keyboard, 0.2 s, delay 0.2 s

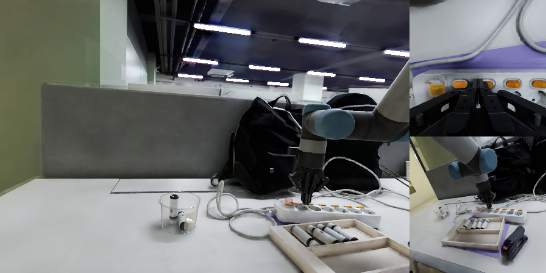R 348 249 645, 0 100 0, 100 0 0, 1. Camera 312, 1 10 99, 100 -6 0

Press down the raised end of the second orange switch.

> r9 s1 z29
